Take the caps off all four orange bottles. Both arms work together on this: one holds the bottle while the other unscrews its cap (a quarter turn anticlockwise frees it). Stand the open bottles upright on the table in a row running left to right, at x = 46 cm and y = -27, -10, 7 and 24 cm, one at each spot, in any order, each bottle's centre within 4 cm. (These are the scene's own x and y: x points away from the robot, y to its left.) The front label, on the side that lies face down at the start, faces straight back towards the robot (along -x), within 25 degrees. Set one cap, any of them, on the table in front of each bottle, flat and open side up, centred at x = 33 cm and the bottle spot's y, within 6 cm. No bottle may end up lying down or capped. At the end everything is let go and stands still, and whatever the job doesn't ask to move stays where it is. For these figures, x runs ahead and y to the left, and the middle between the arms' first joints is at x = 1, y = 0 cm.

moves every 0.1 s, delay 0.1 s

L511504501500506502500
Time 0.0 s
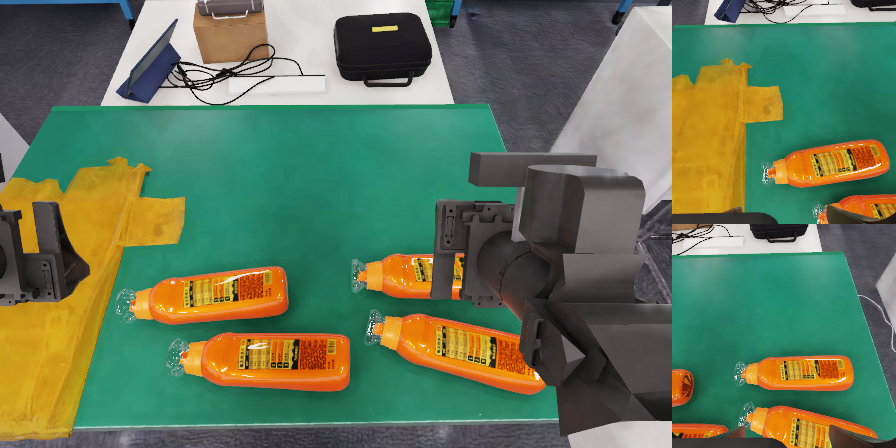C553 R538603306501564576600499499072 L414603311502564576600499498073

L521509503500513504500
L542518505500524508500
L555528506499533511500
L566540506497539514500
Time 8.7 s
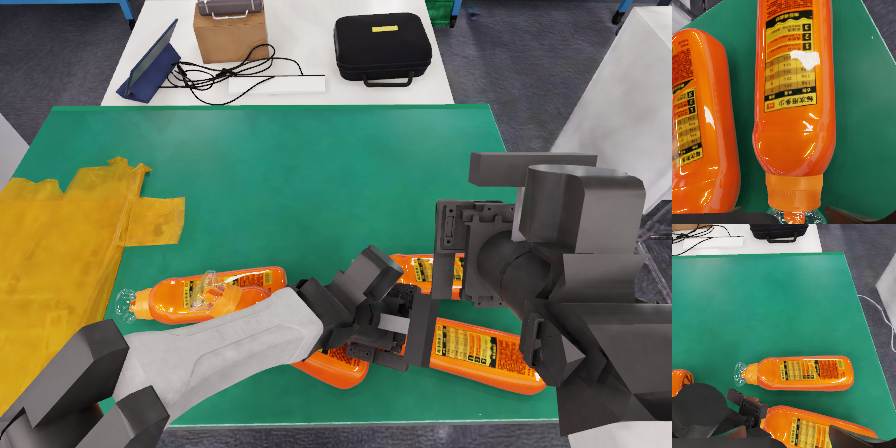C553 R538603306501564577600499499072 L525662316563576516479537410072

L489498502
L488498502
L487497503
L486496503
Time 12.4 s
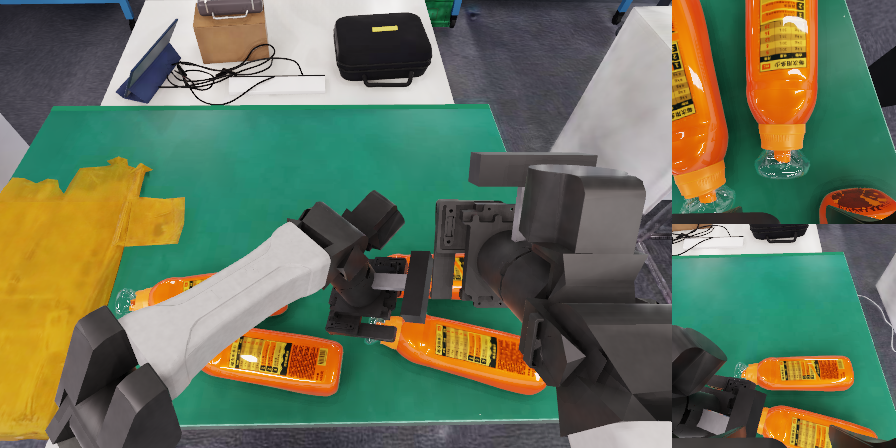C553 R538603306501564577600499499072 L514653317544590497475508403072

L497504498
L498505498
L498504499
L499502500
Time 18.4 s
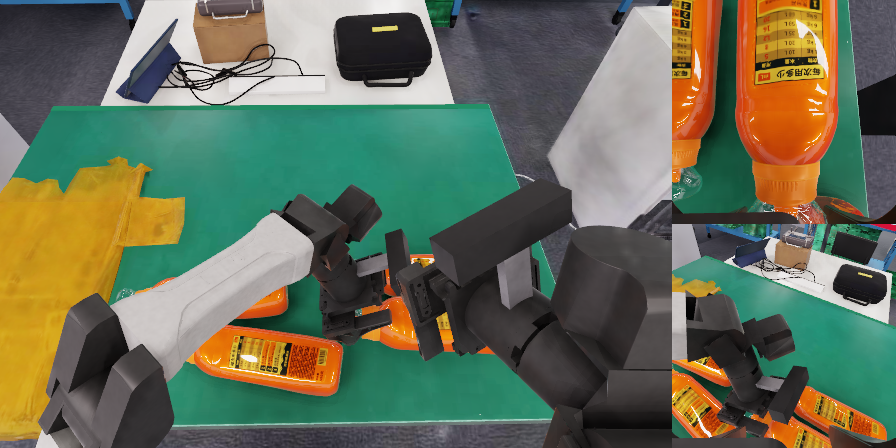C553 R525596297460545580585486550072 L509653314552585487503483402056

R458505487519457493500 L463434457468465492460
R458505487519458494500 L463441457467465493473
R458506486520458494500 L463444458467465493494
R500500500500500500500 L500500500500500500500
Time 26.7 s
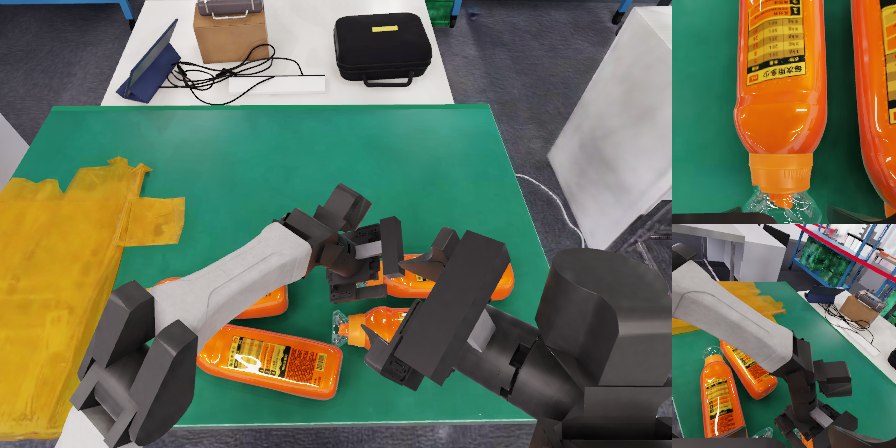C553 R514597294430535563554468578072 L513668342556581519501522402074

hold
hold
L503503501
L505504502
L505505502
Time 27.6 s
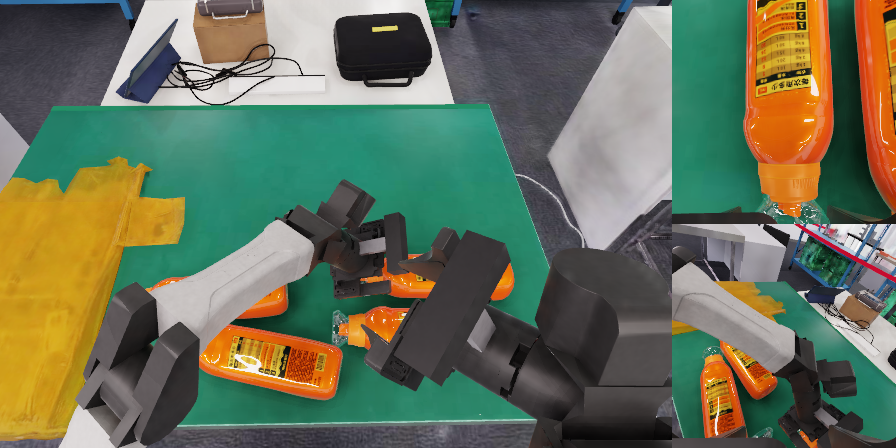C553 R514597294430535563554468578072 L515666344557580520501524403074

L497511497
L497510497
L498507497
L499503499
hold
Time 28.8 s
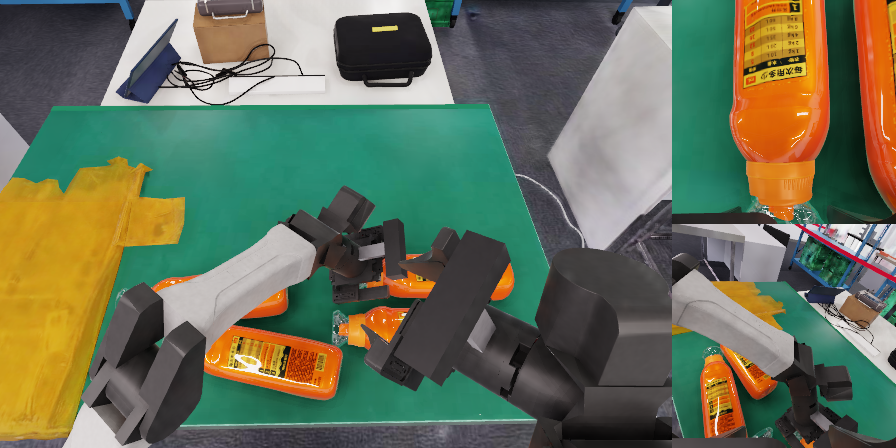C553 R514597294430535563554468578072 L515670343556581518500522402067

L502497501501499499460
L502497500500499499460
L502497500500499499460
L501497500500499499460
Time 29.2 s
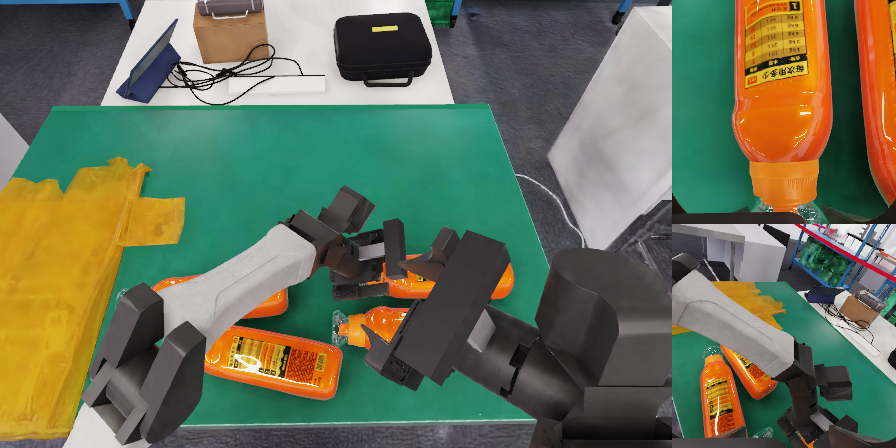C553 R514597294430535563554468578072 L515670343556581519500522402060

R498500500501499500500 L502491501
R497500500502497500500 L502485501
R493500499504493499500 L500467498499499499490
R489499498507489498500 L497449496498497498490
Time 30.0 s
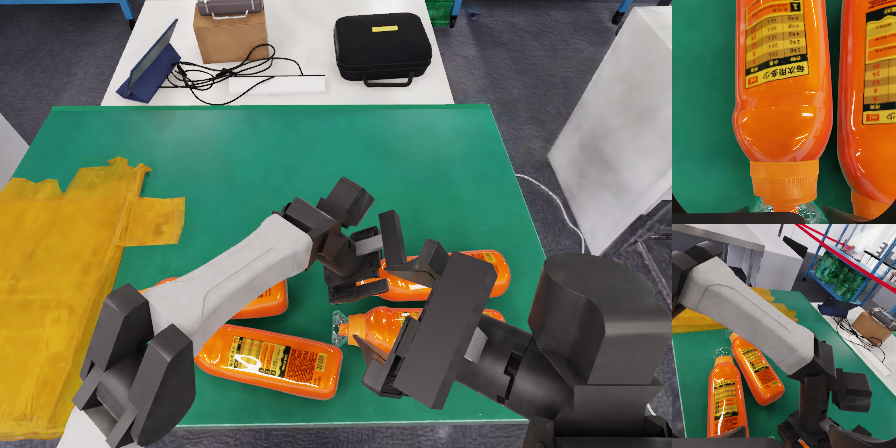C553 R510598292423532555542462582072 L511662337553584512510508401060

R475500495515477497500 L463411460474470483490
R476500494515477498500 L462425457471468484490
R476500493515478498500 L463437452469468484490
R477501494514478498500 L466441450468469484490
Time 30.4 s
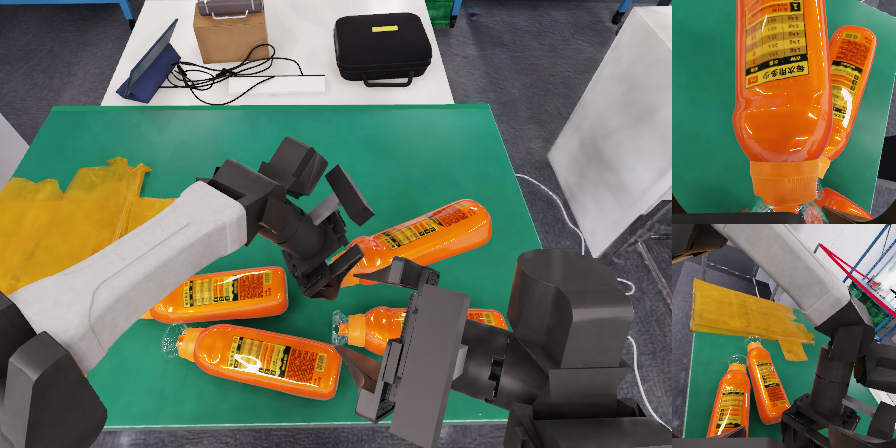C553 R504599291413528540523451584072 L497640326559580509540481410060

R476502493514479499500 L468439448469469483490
R476503493513479499500 L469436450471469482490
R475504491513480500500 L469434451472469482490
R475505491513480500500 L469435451473469482490
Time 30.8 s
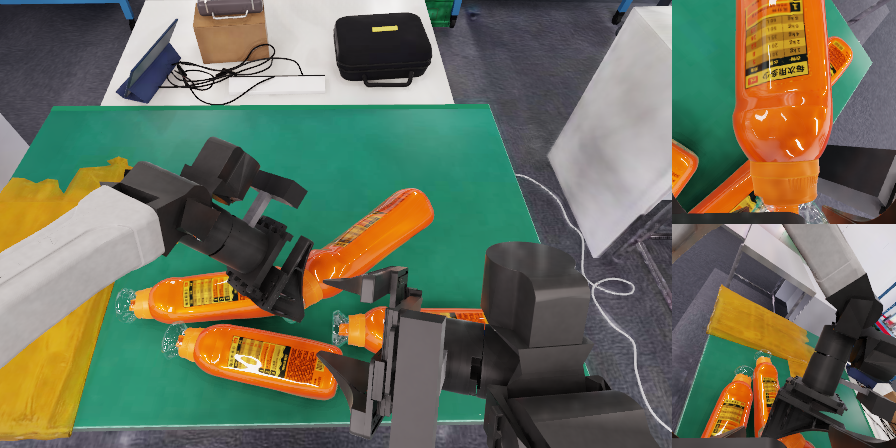C553 R498600290407525526506441580072 L483630310565576505563450440060

R474505490512480500500 L470438451473469482490
R474506490512480500500 L471442449472470482490
R472505490512480500500 L473444449471470482490
R471502489513481501500 L475446450471470483490
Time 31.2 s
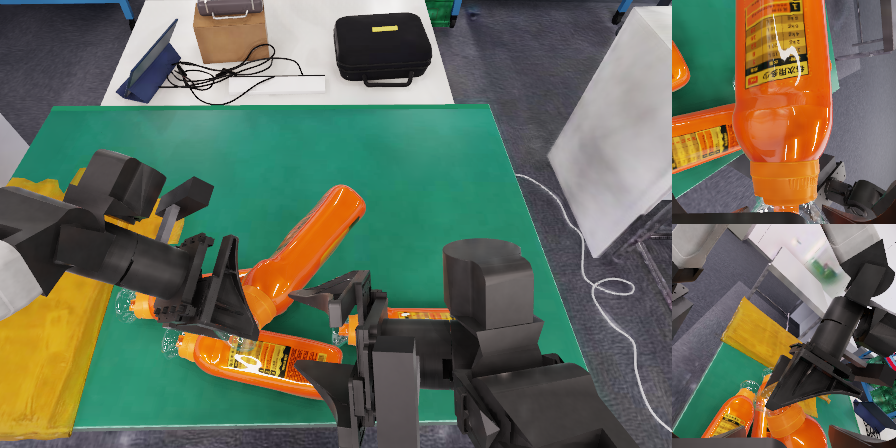C553 R490603288403523509491432573072 L470617295572569508569430481060

R469498490513481502500 L479450452472471483490
R468494491514482502500 L483453454472473484490
R471493493512485502500 L489461462477478485490
R475490495511487502500 L494468470480482487490
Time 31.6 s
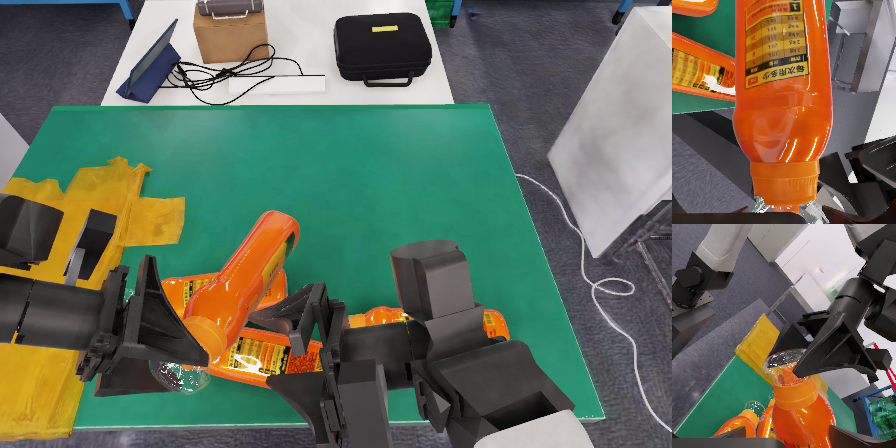C553 R481606285403522493478426564072 L461607280577562514559422522060

R484487499509492502500 L498477481487489490490
R491487502507495502500 L500483490493494493490
R495489502504497501500 L500486495498498495490
R496490502503498501500 L499488496501499496490
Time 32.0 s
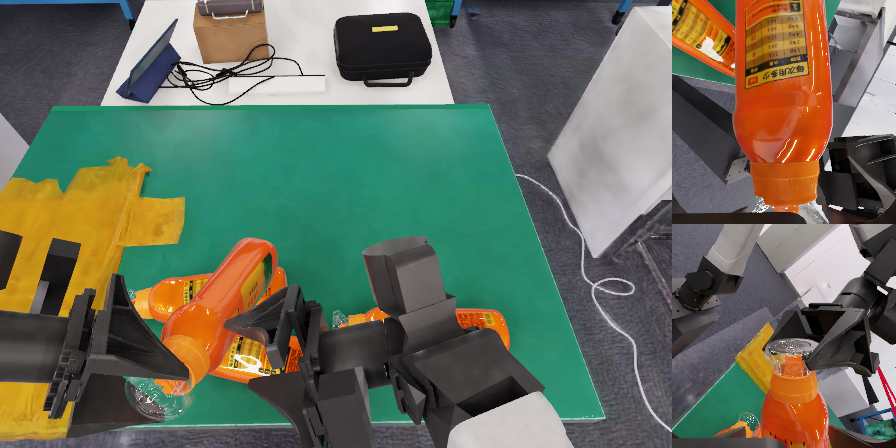C553 R477606284403522487474422557072 L460603274579559515550423540060

R496491502 L499489496502500497490
R496491501 L499489497502500497490
R496493501 L499490497503500497490
R497496500 L500491497503500498490
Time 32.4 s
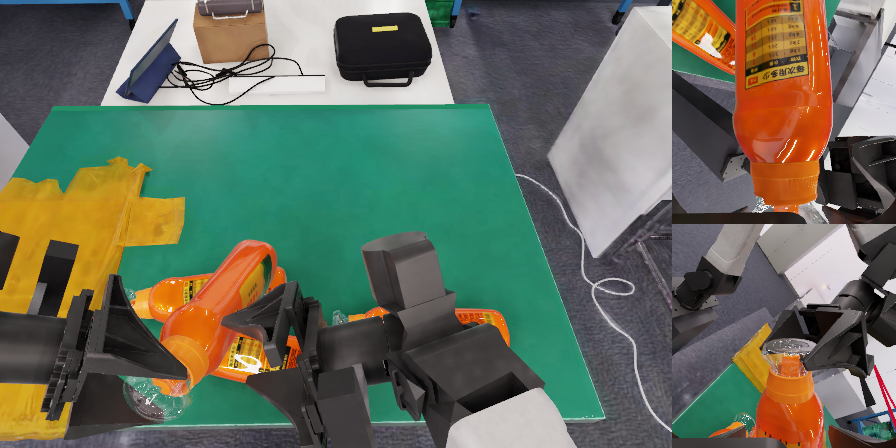C553 R476604284403522486474421556072 L460602274580558515548423542060

L500494499
L500497500
hold
hold
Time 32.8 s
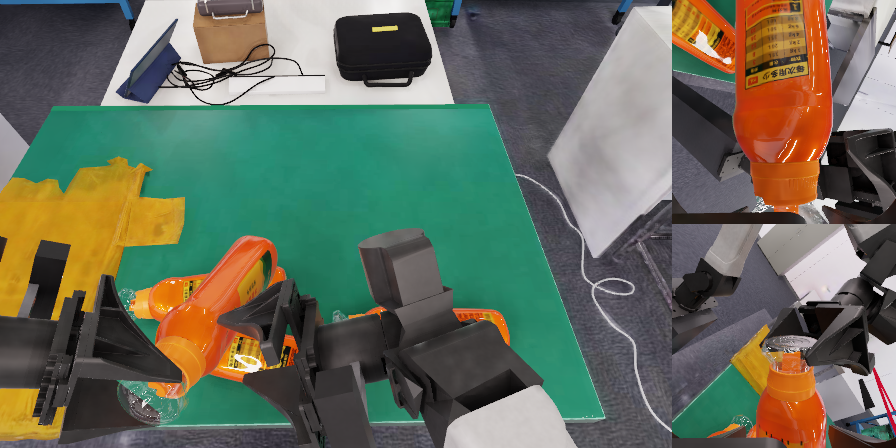C553 R476603284403522486474421555072 L460600273581556516547421540060

hold
hold
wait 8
R488498497499499500500
R479496494
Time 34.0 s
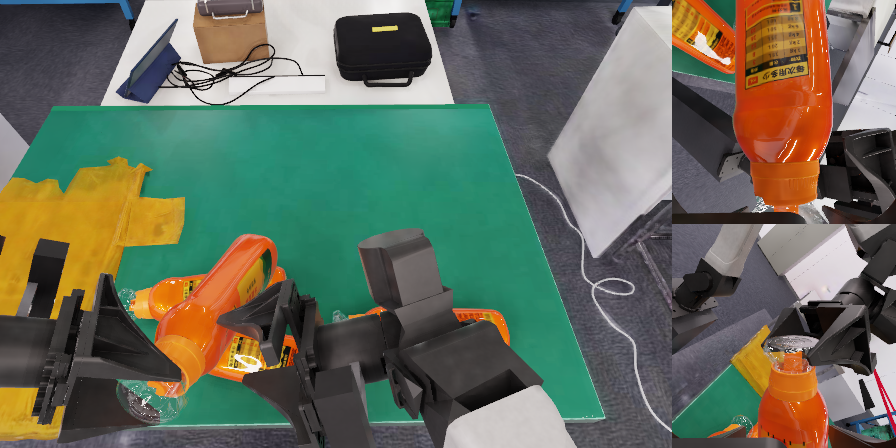C553 R475603284403522485474421555072 L460600273581556516547421540060

R474495495499499500500
R482497501
R487502506500505500500
R488505507501505499500
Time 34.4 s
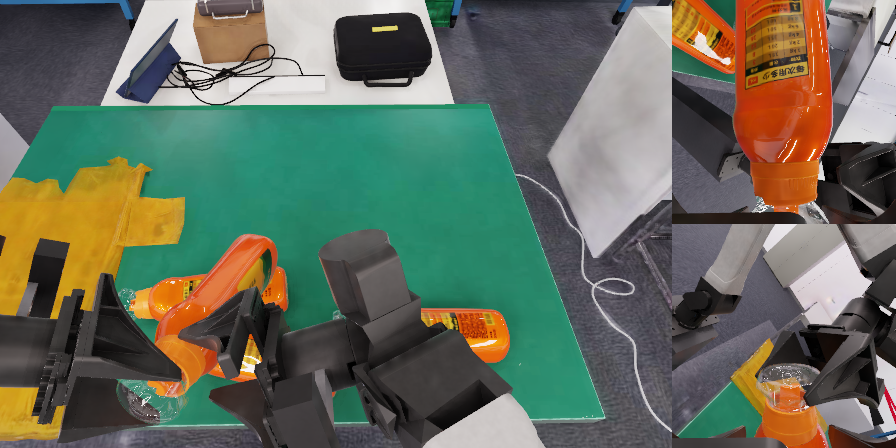C553 R468601280404520479472422555072 L460600273581556516547421540060

R488509506501505499500
R490511505500505499500
R494513506499505498500
R495513506499505498500
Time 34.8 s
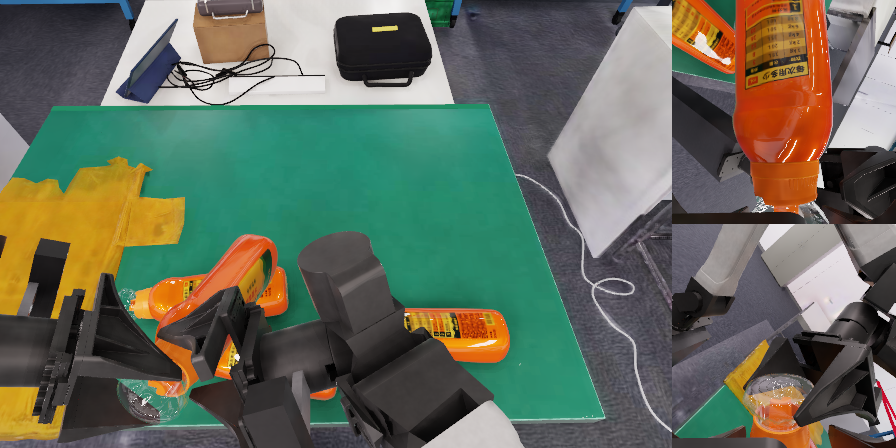C553 R463600280404520480472421554072 L460600273581556516547421540060

R495513506499504498500
R493513505500504498500
R494514505499504498500
R497513505499504499500
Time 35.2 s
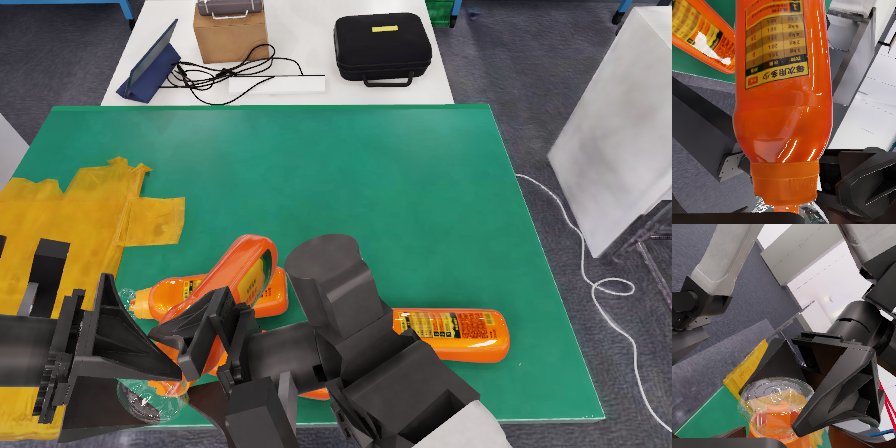C553 R461600280404520481472421555072 L460600273581556516547421540060

R500513505499504499500
R502513505499504498500
R502512505499504498500
R502512504500503498500
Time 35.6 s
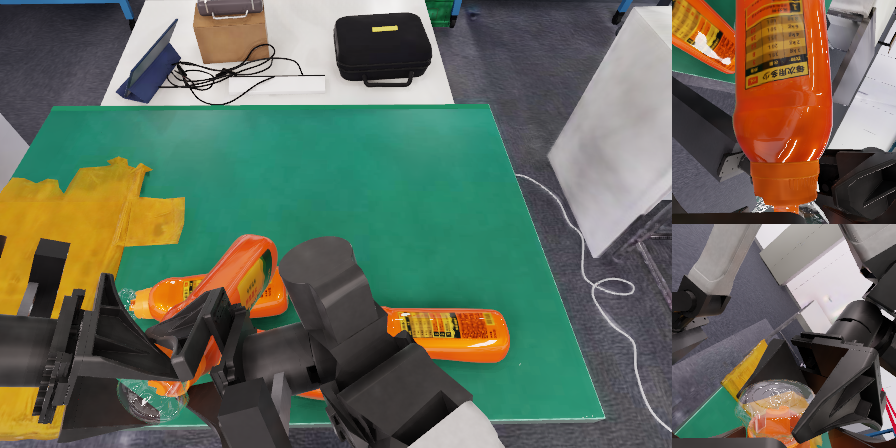C553 R460601280404520481473421555072 L460600273581556516547421540060

R502512504500503498500
R501510503499503499500
R501507503
R500502502
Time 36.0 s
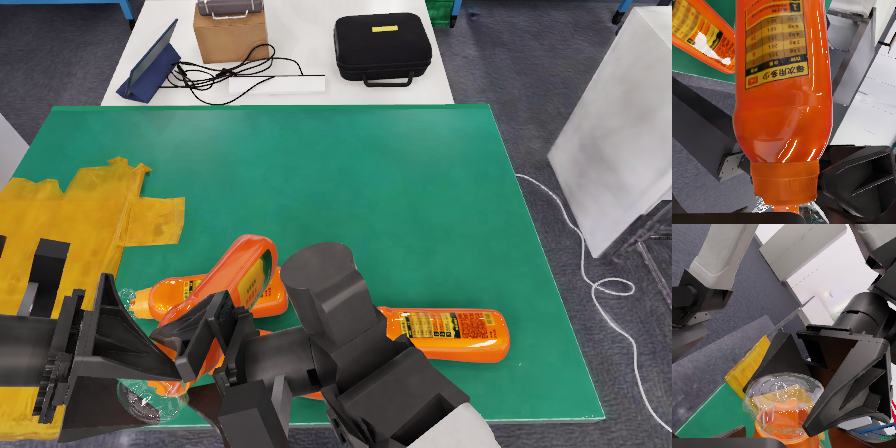C553 R461603280404521483473422556072 L460600273581556516547421540060

hold
hold
hold
hold
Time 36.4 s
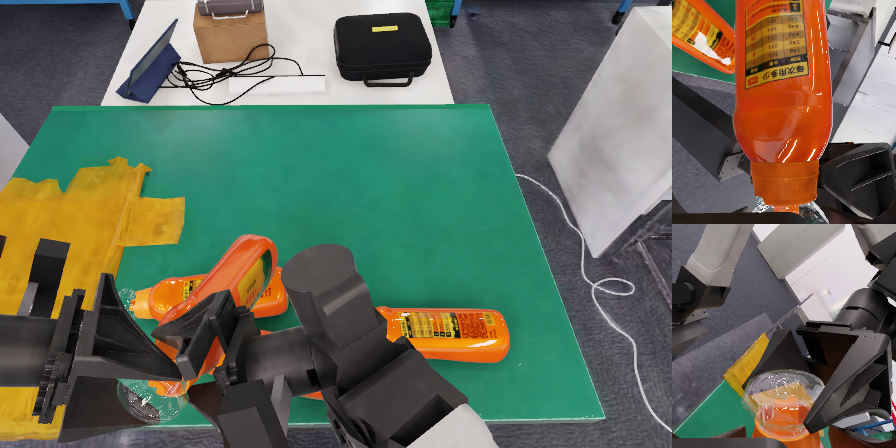C553 R461604281403521484474421556072 L460600273581556516547421540060

hold
R500500499500499500460
R500500499500499500460
R500500499500499500460
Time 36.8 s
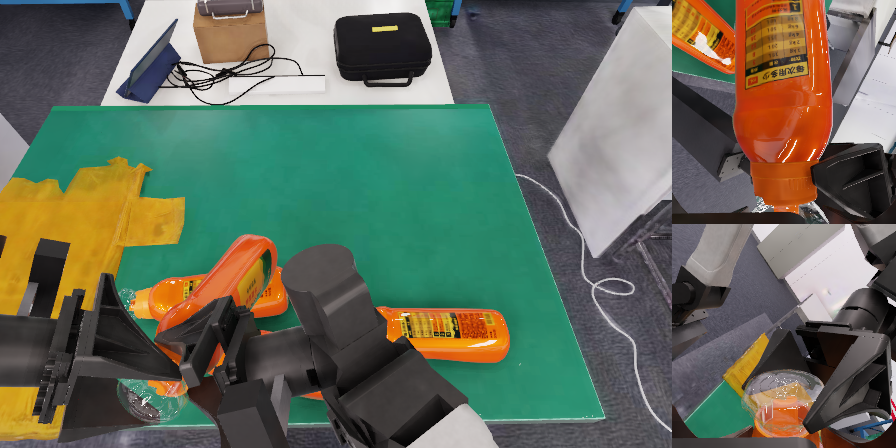C553 R461604281404521484474422557054 L460600273581556516547421540060

R500499500501499500460
R500499500501499500460
R500499500501499500460
R499496498498502505490 L500497498496498497490
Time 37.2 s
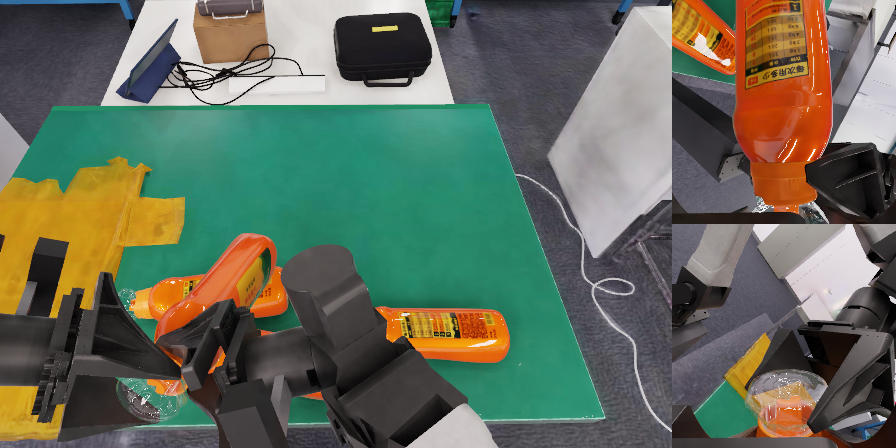C553 R461604281404521484474422557049 L460600273581556517547421540060

R497493497495505509490 L499492497492496495490
R495487494492509517490 L497485496486492491490
R494481492488514521490 L497478494480489487490
R494475491485517525490 L497471494478486484490
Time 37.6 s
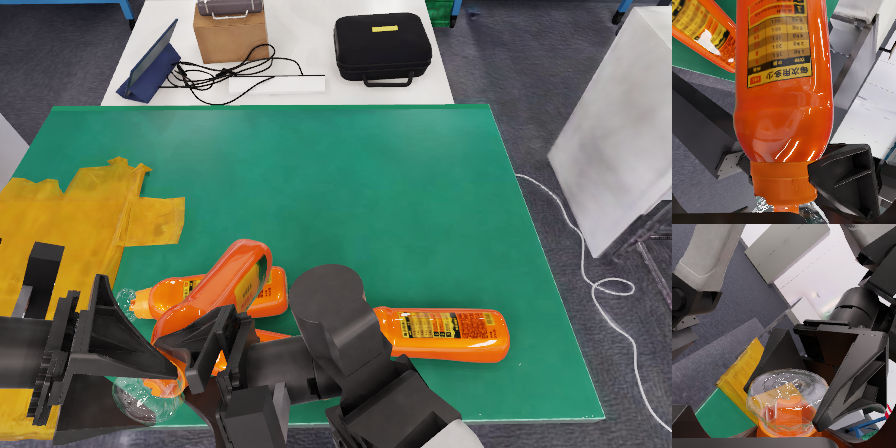C553 R459604280401512488483422560049 L459600273581557516545424546060

R494471491484518526490 L497467494477484482490
R494469490483519527490 L497465493477482482490
R495470489483520527490 L498465493476482482490
R496471489482521526490 L498466493475481483490
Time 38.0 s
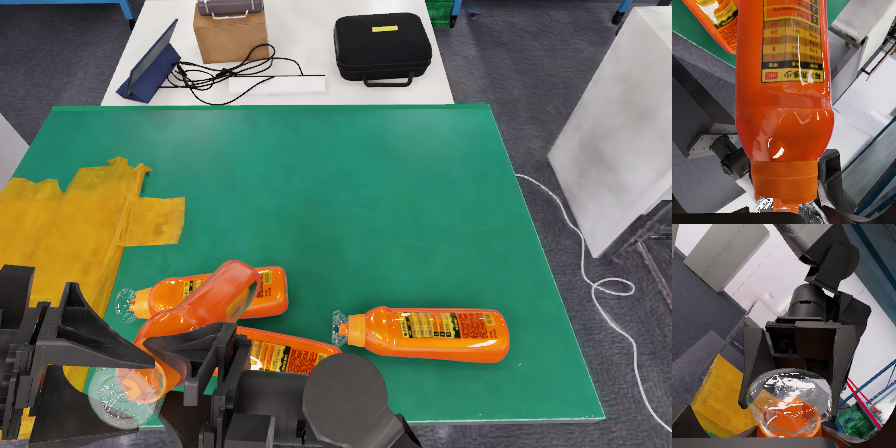C553 R456600277401489507513430570049 L457594271583552519528430566060

R497473489482521524490 L498467494474482483490
R498475489482521523490 L498469494474481483490
R498477489482522521490 L498471494474481484490
R499481490484520518490 L499473495477483485490
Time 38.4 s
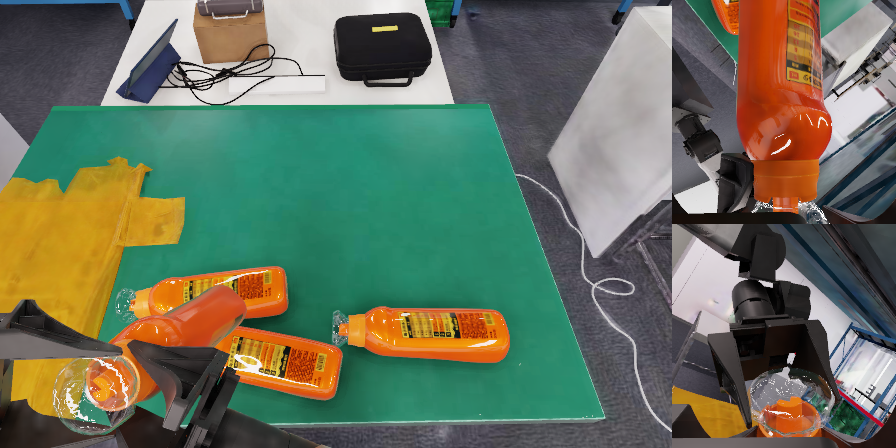C553 R452593274410471533544448573049 L455586268583548528506443582060

R500484491485517515490 L499476495479486487490
R500490495490510509490 L499473494484491489490
R500491498494505506490 L499469493490494492490
R500492500497502504490 L498462490495497494490
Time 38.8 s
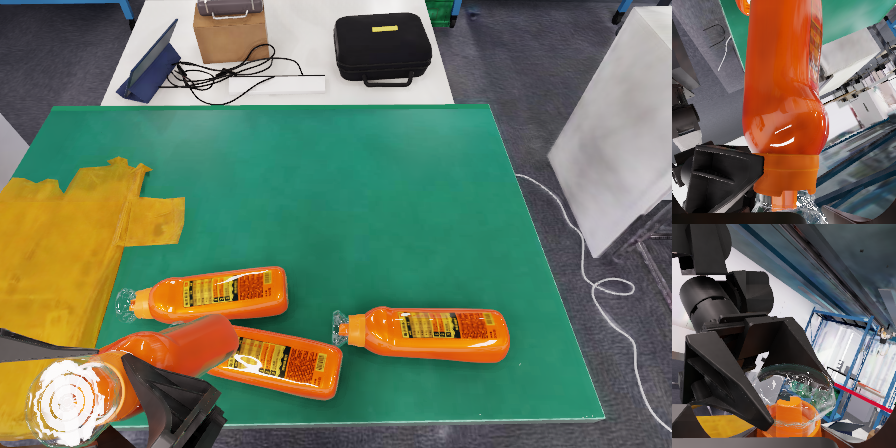C553 R452590271421466551562462569049 L455580265583546531490458590060

R499494500497500503490 L498463489497498495490
R499492500498500503490 L499479489494500496490
R500491500499500504490 L501493491492501496490
R500490500499501504490 L501502495492501497490
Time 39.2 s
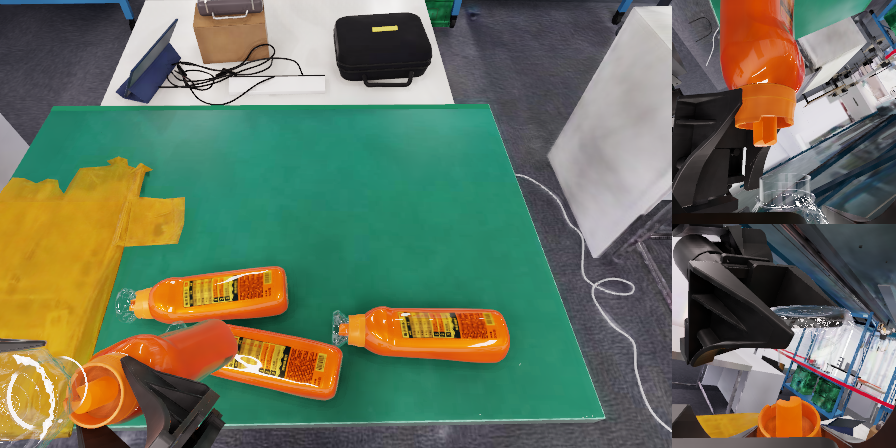C553 R451591270421467552562464570049 L455569263583543535487454588060

R500490500500500504490 L501502496494500497490
R500490500500500503490 L501500496495500497490
R501493500 L501500497495501497490
R501495500 L501501498495500498490
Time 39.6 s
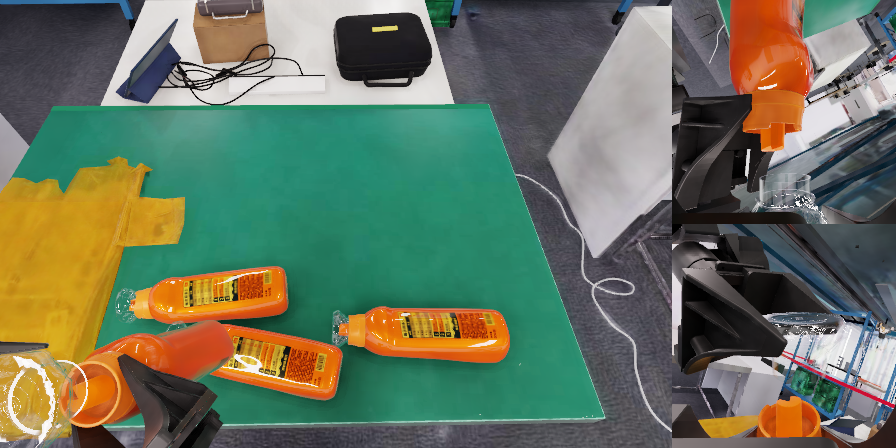C553 R451589270422466553563466570049 L455569262584543533487457589060

R501498500 L501501498497500498490
R501498500
R501498500
R501498500 L500502501
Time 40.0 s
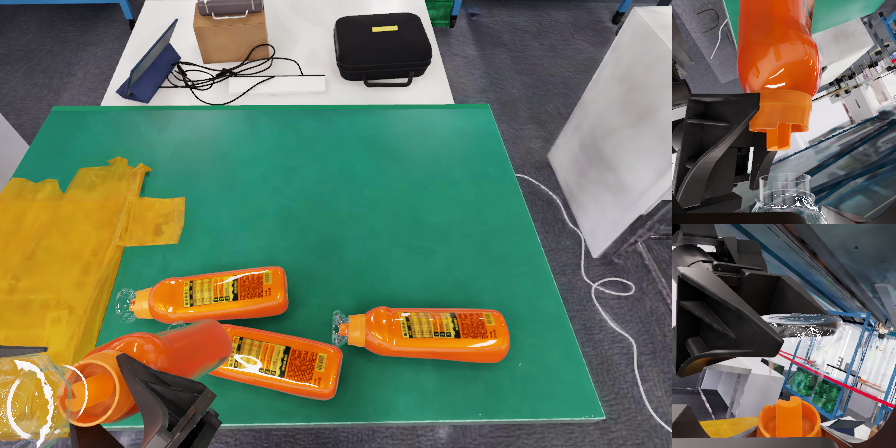C553 R451589270422465553563466570049 L455569262585543532486459590060

R501498500 L500502501
R501498500
R501498500
R501498500
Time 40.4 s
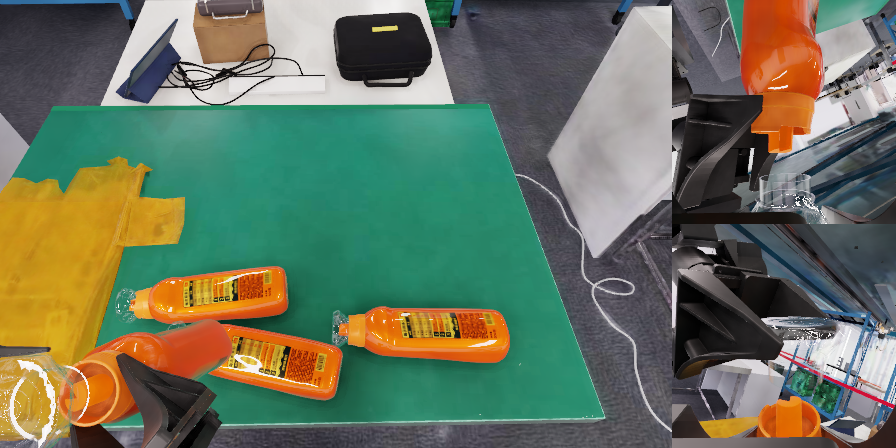C553 R451589270422465553563466570049 L455569262585543531486461591060

R501498500
R501498500
R506501504 L498503504504501502490
R511503509500502501490 L497506507508501504490
R522509517498503501490 L493512513516502508490
R532516523497504500490 L490519519524503511490
R542522530495504500490 L485529528534504516490
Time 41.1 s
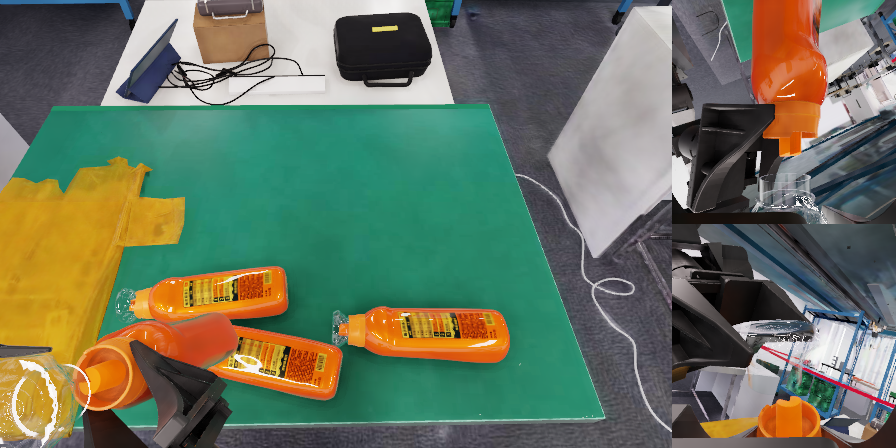C553 R455588274425464556566468568049 L454571263584543533487456589060

R545527532494503499490 L482538533541506520490
R545526534492502499490 L479546536546507524490
R543526533491501498490 L476551538550507527490
R541525531489500498490 L474555539552508529490
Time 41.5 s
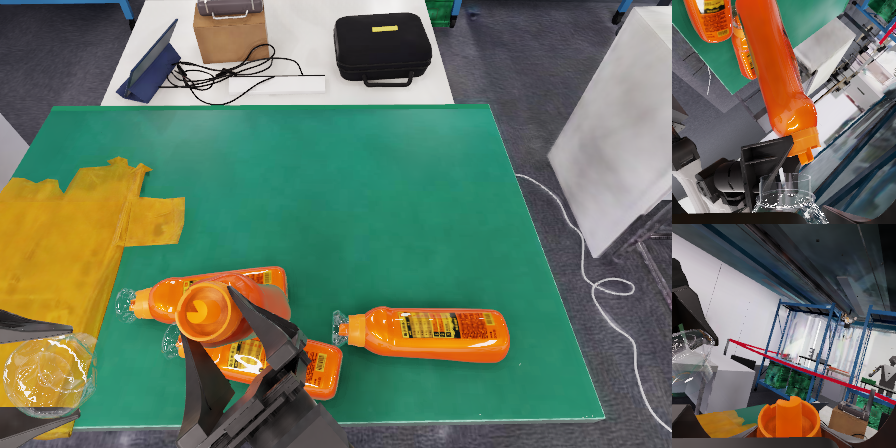C553 R472589289435463566576473560049 L449583272580543541498432574060

R540527530488499498490 L472556539554508531490
R539528530487499498490 L471556539555509531490
R538526531486499498490 L469557540555509532490
R538522532486499499490 L468557540555509532490
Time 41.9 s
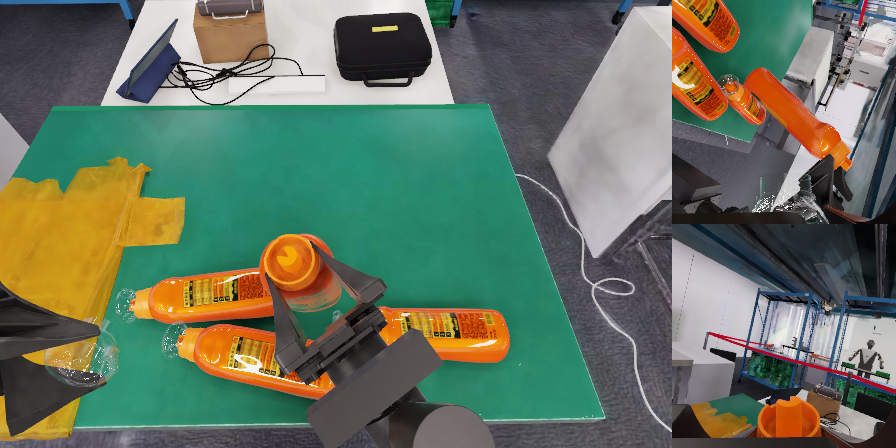C553 R490591302442466574582478554049 L441601282575541553520411540060

R537518534486498500490 L467555540555509533490
R538516536487498501490 L466552539555509533490
R540516535487498501490 L466549538555510533490
R541519534487498502490 L466547537555511533490
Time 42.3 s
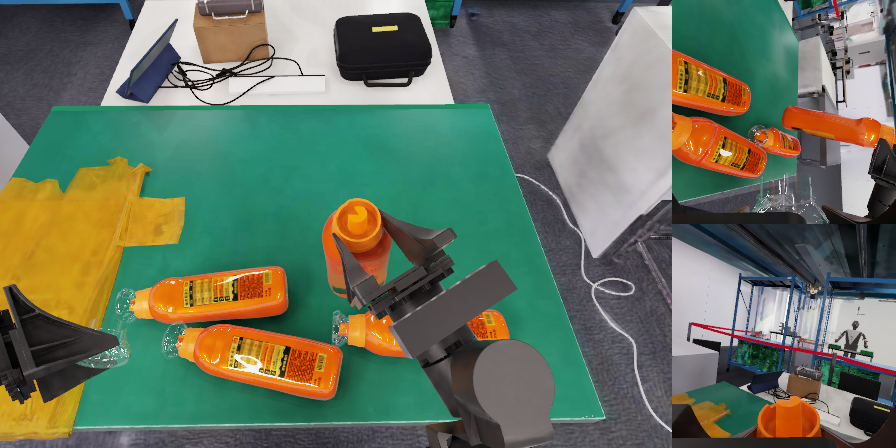C553 R506592315448473581586484549049 L432620291569535563544410501060

R542519534487499502490 L466546535555511533490
R543523533487499503490 L466544534556511534490
R544525532487499503490 L466542533556511535490
R545532530487499504490 L467541532556511535490
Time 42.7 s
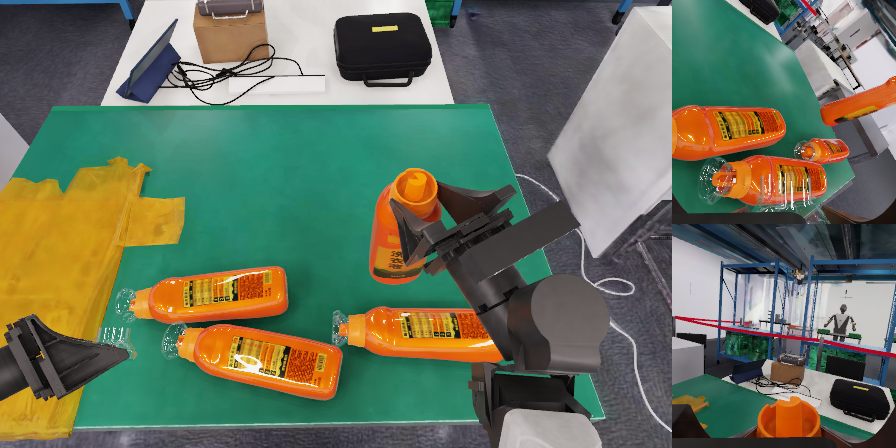C553 R523594327454479586589490545049 L424638298568526569562430464060

R544536529487499504490 L466541532556511536490
R537543524489498504490 L470539529552510534490
R531545520491497504490 L473536527548509532490
R517544511495497503490 L479526524540507526490
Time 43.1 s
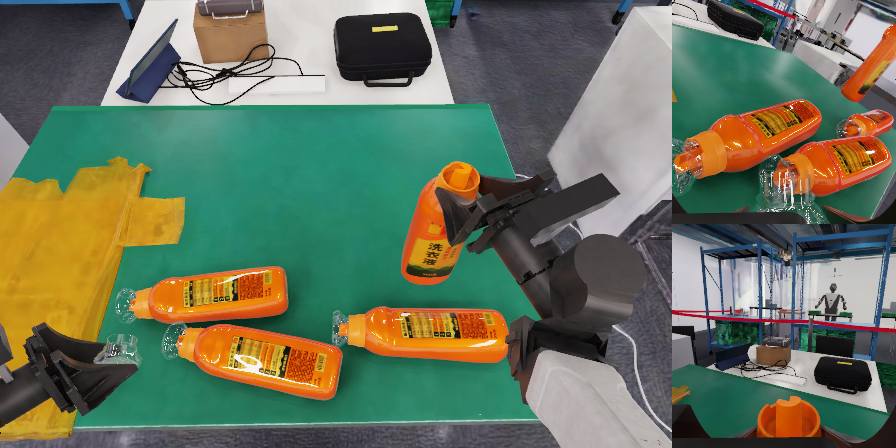C553 R539603337458487590591499542049 L418656302570516570570463439060

R508538506498497502490 L483519521532505521490
R500529500501496500490 L486510518525503516490
R498526497501497500490 L488507517520502513490
R499526495 L488504516516501511490
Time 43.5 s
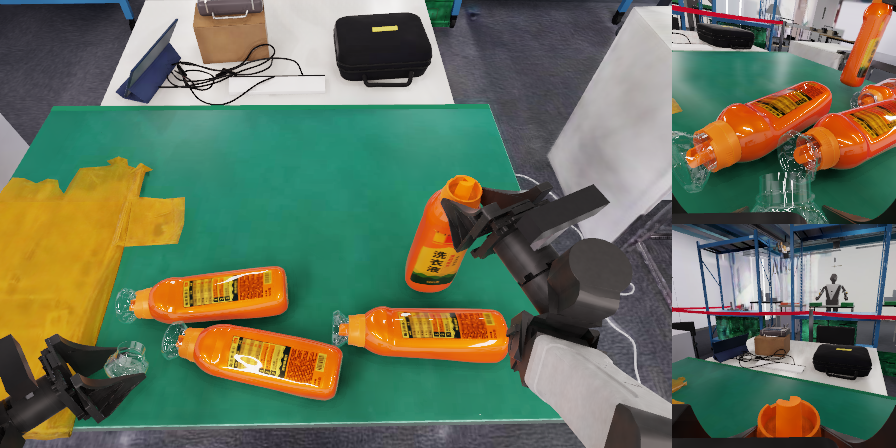C553 R543613341457489590590501543049 L416666303571512569570483431060

R499529493 L489504516514500509490
R499527493497498501490 L490500514512500508490
R499525493496498502490 L491498513510500507490
R499521493496498502490 L491494512509500506490
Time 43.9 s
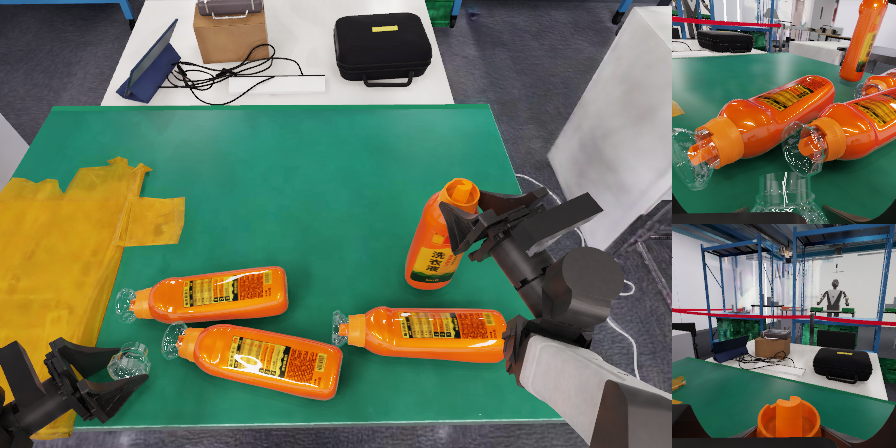C553 R543615341457486589590499544049 L416669303571510570570490430060

R499521493495499502490 L491495512508500506490
R499522493495499502490 L492495511508500505490
R500522493495499502490 L492495511508500505490
R500520494495499502490 L493496509506500504490
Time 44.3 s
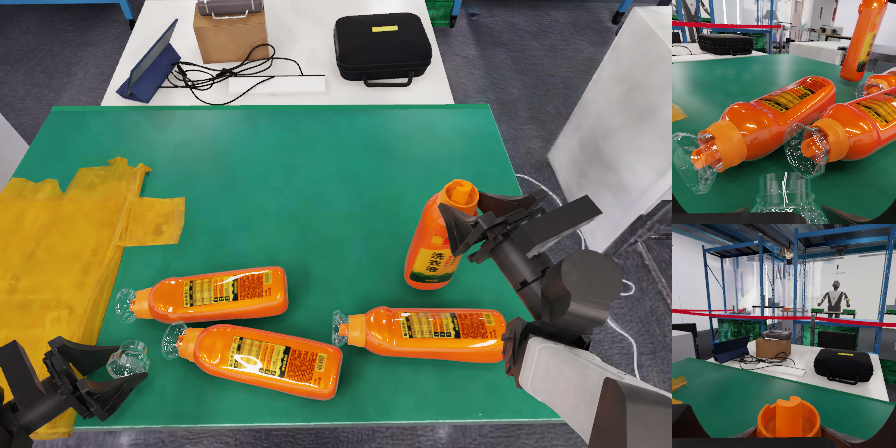C553 R542616341456486589590499544049 L415668304571510570570493429060

R500513496497499501490 L496499505504500503490
R499507498 L498500502
R499506499
R500506499
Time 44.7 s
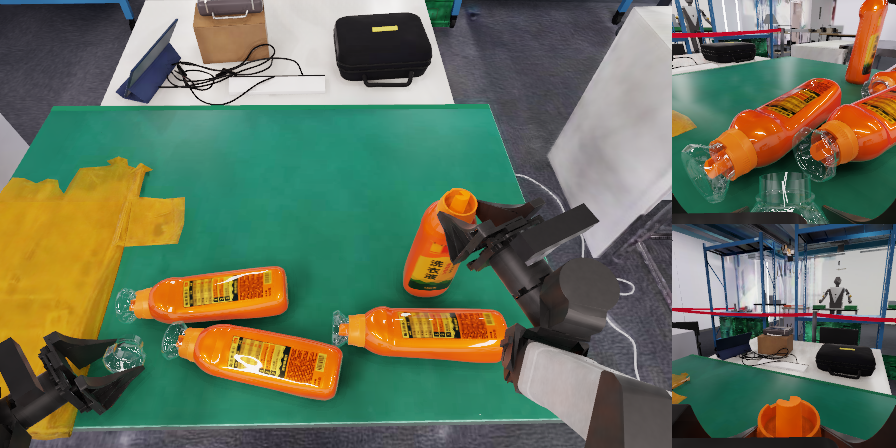C553 R543618340456487589589500545049 L414667306571509570571499429060

R500506499
R500506500
R500506500
R500506500
R500506500 L501501499
R500506500
R500506500
R500506500
R500506500
R500505500497500500526 L501501499499500499514
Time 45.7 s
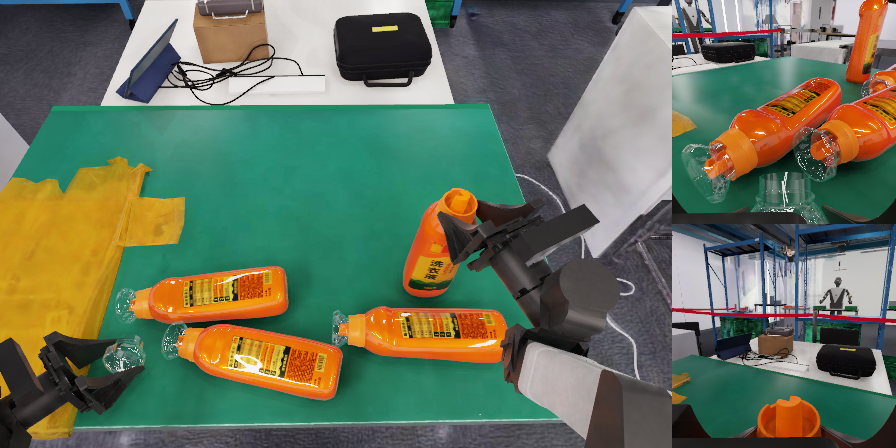C553 R543618339456487589589500545049 L414667306571509570571500429060

R500505500497500500526 L501501499499500499514
R500505500497500501525 L500500500499500500514
R500498500501501500505 L500499500
R500488501504501498500
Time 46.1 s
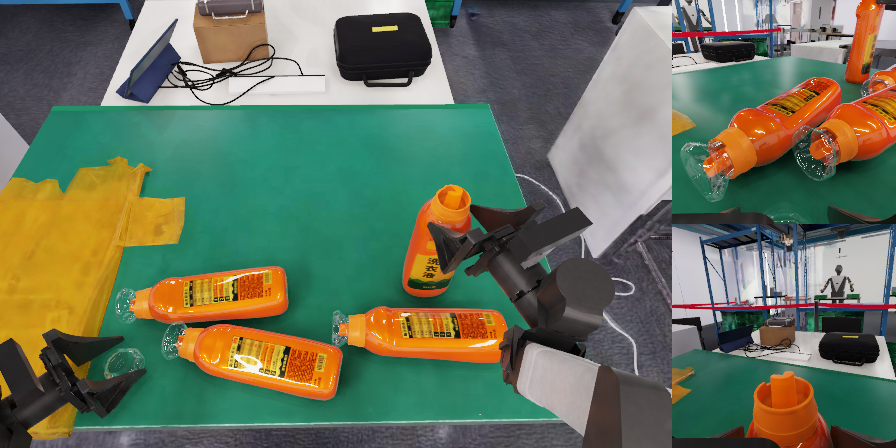C553 R542623339455492589589505545075 L414667306571509570570499429074

R500486501505501498500
R501486501505501498500
R502481498505500498500 L500494501
R504476494505500498500 L499489502
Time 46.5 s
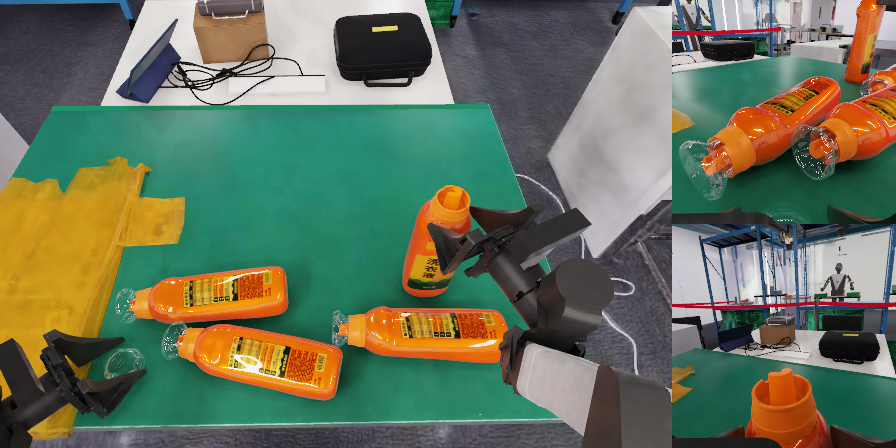C553 R542623339455492589589505545075 L414668306571509570570498429074

R508466485505500498500 L499478502
R511459478504500499500 L500472500
R506456468503497496500 L504469498499501501500
R500458463502493494500 L509472495497502502500
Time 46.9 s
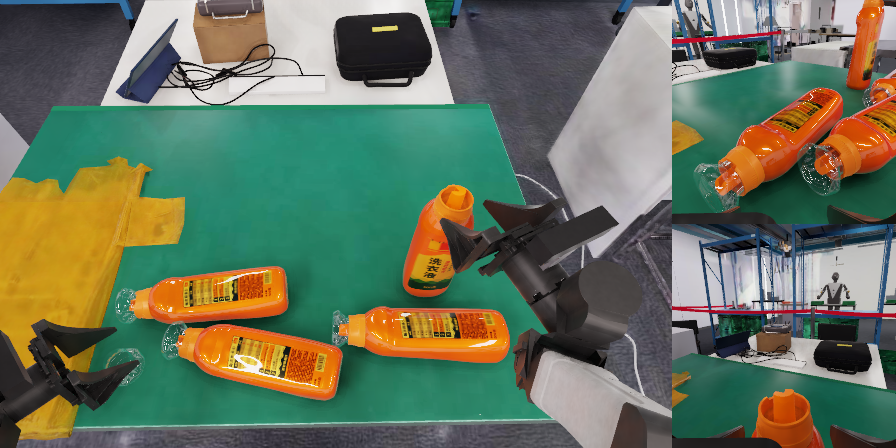C553 R546614335457489590590501544075 L413659308571508570570503429074

R485468460501486489500 L513481495495504505500
R473477461501482485500 L518491495493506508500
R461489463501477481500 L517501498492507513500
R454494464502474478500 L514505501492508516500
